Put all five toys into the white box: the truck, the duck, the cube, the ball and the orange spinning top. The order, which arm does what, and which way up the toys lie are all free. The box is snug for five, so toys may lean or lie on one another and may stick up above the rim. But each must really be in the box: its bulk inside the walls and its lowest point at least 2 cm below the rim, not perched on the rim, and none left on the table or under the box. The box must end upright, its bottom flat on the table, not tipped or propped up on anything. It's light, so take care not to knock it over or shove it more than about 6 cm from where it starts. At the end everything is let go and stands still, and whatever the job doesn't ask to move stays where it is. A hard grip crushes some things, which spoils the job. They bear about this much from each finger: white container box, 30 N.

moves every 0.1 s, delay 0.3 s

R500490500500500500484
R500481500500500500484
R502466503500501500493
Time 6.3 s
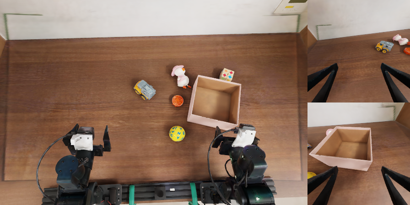C569 R573669289508549587599502490100 L446657289500531595599510497099

R504450508501502500500
R505452516498503501500
R506460521495504502500
R507470527493504503500
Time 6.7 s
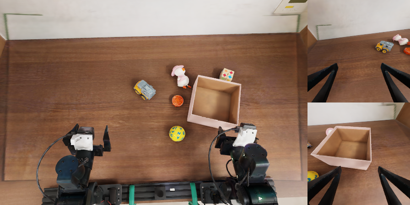C569 R573665289509552585599501489084 L446657289500531595599510497099

R507472532493504504500
R507477537492504505500
R507480540491504506500
R508484542490505507500
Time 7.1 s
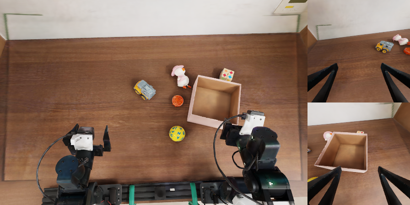C569 R576657295512561578599500485084 L446657289500531595599510497099

R508486544490505507500
R508489545489505508500
R509492546489505508500
R509491548490506509500
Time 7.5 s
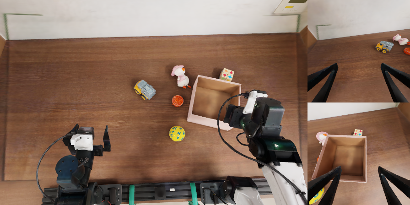C569 R579655306512575566598501481084 L446657289500531595599510497099

R509494549489506509500
R509498550488506509500
R510500551489506509500
R510503551489506508500
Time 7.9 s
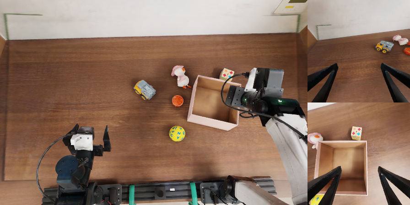C569 R582657319509587548597503476084 L446657289500531595599510497099

R510505550490506508500
R510509549491506508500
R510512547491506508500
R509516544492505507500
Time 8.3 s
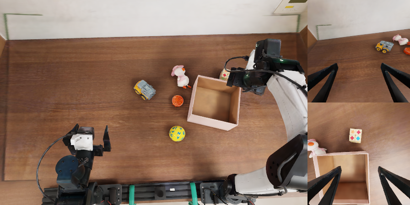C569 R585660333504595530595505471084 L446657289500531595599510497099

R508518542493505506500
R507518536495505505500
R506518531497505505500
R502511522499503504500
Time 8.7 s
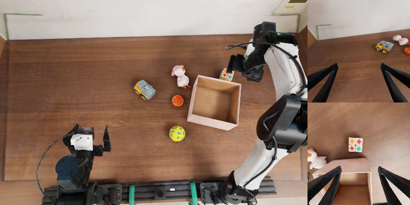C569 R588666346498599514594507466084 L446657289500531595599510497099

R499506516500502503500
R498501511
R498499509
R498500507
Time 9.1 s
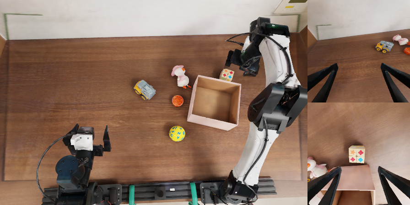C569 R589672354495600508593508464084 L446657289500531595599510497099

R499502506
R499502506
R499502505
R499502504
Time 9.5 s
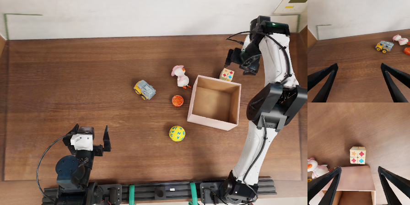C569 R589671355494599509593508464084 L446657289500531595599510497099

R499501502
hold
hold
hold
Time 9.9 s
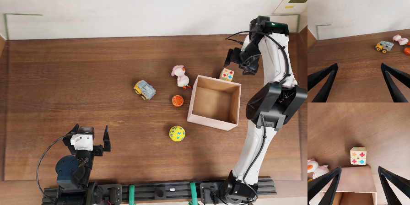C569 R588672356494599509592509463084 L446657289500531595599510497099

R496508500498499500500
R492517498496499500500
R491530498494499501500
R489538499494498501500
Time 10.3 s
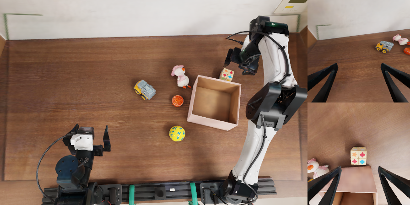C569 R588672356493599509592509462084 L446657289500531595599510497099

R489542498493498501500
R491541494493498501500
R496530496495500500500
R501519497
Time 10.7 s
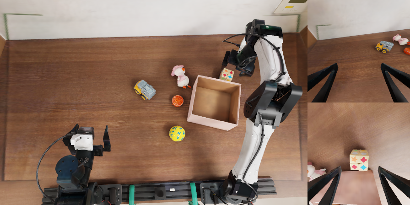C569 R587679357493600506592509462084 L446657289500531595599510497099

R501511498
R501506499
hold
hold
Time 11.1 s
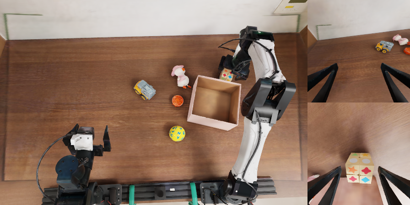C569 R587688357492600502592508461084 L446657289500531595599510497099

hold
hold
hold
R501500499501500500460
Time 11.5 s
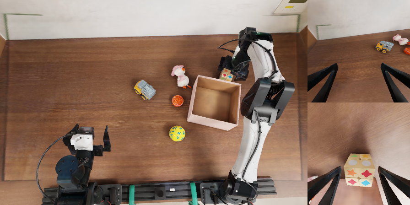C569 R587689357492600501592508461084 L446657289500531595599510497099

R501500499501500500460
R500500498500500500470
R500500496499500500483
R500500497499500500483
R500500497499500500483
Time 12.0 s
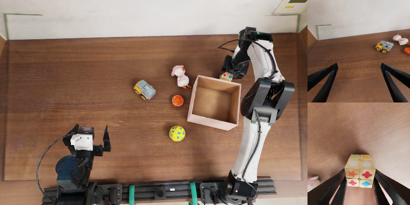C569 R587689358492600502592508461050 L446657289500531595599510497099

R502490497501500500490
R504481497503501499490
R506473499505501499490
R509464502508502499490
R511452505511502498490
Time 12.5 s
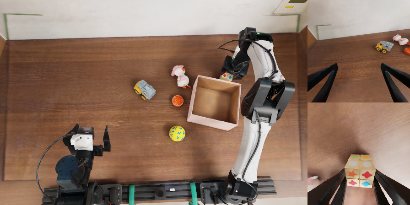C569 R587689357492600501592508461050 L446657289500531595599510497099

R512443506512502498490
R510429506515502497490
R508419506517502497490
R496414496516499497490
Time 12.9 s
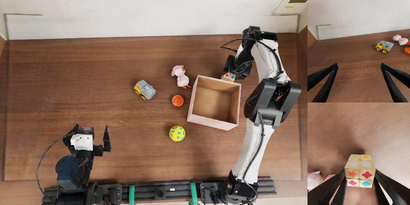C569 R588683355492600504592509461050 L446657289500531595599510497099

R486414487515497498490
R478432475510496500490
R471454464504495501490
R461482451496493503490
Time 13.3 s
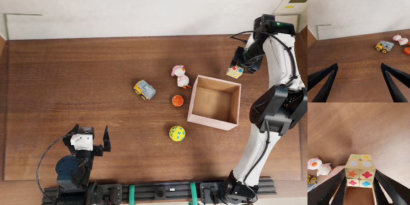C569 R588664353494599514591511461050 L446657289500531595599510497099

R454498444492491504490
R451503440491490505490
R450502441493489505490
R456500449496490504490
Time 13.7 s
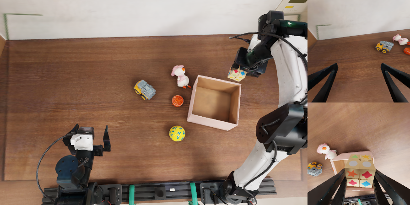C569 R580652339493599513593511466050 L446657289500531595599510497099

R461499457497490504490
R472500472498493503490
R479502482498495502490
R487500493
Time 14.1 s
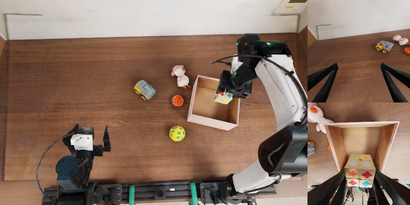C569 R565656317489599499597510477050 L446657289500531595599510497099

R492496499
R494492503504500502490
R495492503504500502490
R495492503503500502490
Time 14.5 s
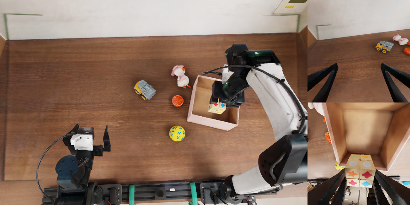C569 R560659310489599493598510482050 L446657289500531595599510497099

R495491503503500502490
R495492504503500502490
R496493504503500501490
R498494504
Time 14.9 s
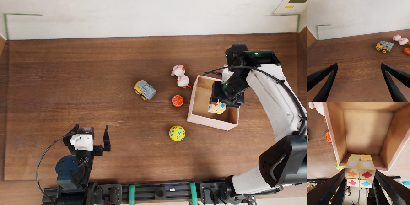C569 R560659310488599493598510481050 L446657289500531595599510497099

R499496504
R500496504
R500497503
R500499502
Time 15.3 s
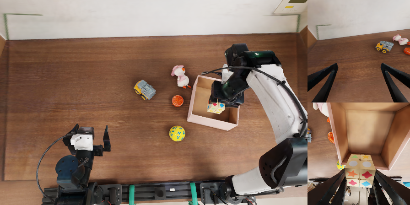C569 R559658310487599494598512482050 L446657289500531595599510497099

hold
hold
hold
R498504500
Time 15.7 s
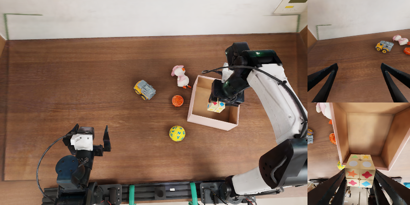C569 R559657311487599496598512482050 L446657289500531595599510497099

R497509499499499500490
R495520497497500500490
R495531494495500500490
R495542490493500499490
R495548488492500499490
R495552487492500499490
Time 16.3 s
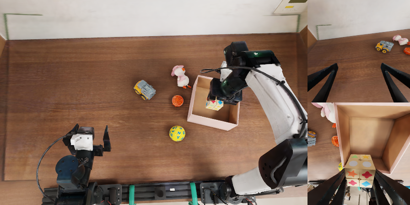C569 R558659313487599500598513483050 L446657289500531595599510497099

R496555485491500499490
R497553483491501499490
R498549483491501499490
R499543483491500499490
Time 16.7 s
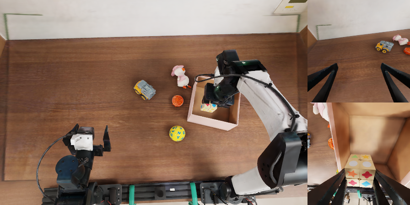C569 R555669314486599501598514484050 L446657289500531595599510497099

R499539484491500499490
R500530486493500499490
R501522488495501499490
R502517487495501499490
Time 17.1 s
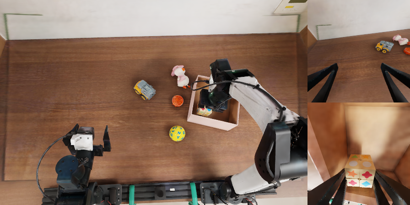C569 R554680314486599500598513483050 L446657289500531595599510497099

R502516486494500499490
R503515486494500499490
R502514487494500499490
R502514487494500499490
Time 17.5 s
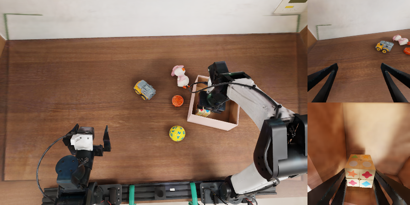C569 R553683314486599501598514483050 L446657289500531595599510497099

R502512489495500499490
R502509492496500500490
R501506496
R501502499
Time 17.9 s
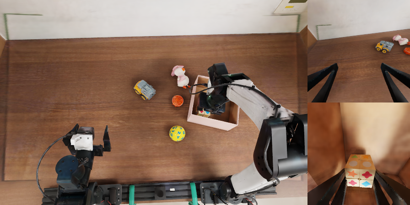C569 R554685312487599499598513482050 L446657289500531595599510497099

hold
hold
hold
R501500500500500500514
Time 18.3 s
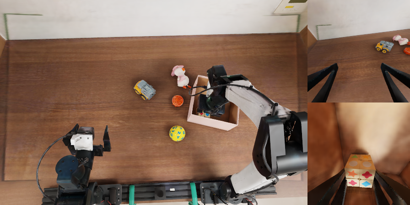C569 R554686311487599496598512482050 L446657289500531595599510497099

R501500500500500500510
R503489505502501500507
R506479510504502500500
R507470511505502500500
R507462515507502500500
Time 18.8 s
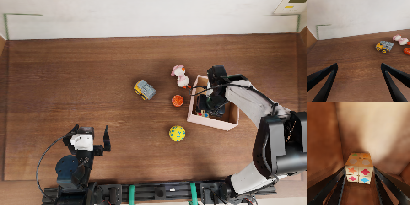C569 R554686311487599496598513482060 L446657289500531595599510497099

R507452515508501500500
R507446515508500500500
R500442520508494498500
R493441524508489496500
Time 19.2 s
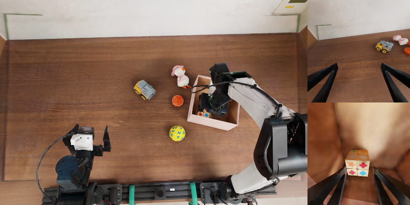C569 R555682310487599493597512480060 L446657289500531595599510497099

R484446538510480492500
R475456548511472487500
R468479557511467483500
R466493561512465480500
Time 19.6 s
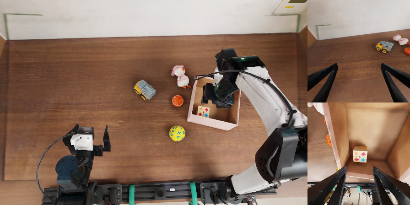C569 R554664314488599495598511485060 L446657289500531595599510497099

R467509562512467478500
R468518561512469478500
R475523551510475481500
R481524543508480484500
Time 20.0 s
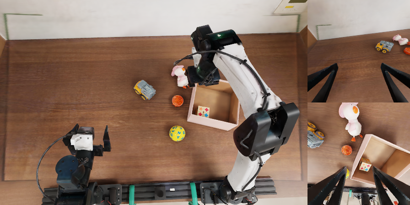C569 R541659332501600503598498518060 L446657289500531595599510497099

R491517531507487487500
R496512523506491490500
R499502514505494493500
R499495511505496496500
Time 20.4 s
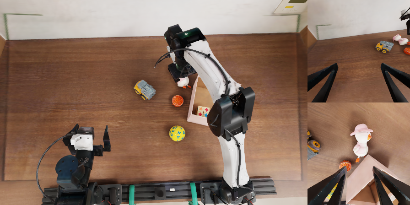C569 R532670347516598511589481542060 L446657289500531595599510497099

R498492509505497497500
R497492509505498498500
R497493508504498498500
R497493508504499498500
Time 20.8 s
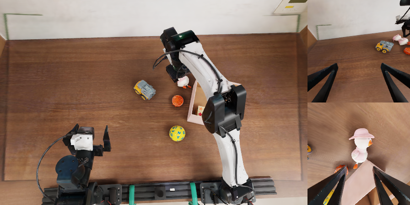C569 R532674349521597512585476546060 L446657289500531595599510497099

R498496505503499499500
R499498501
hold
hold
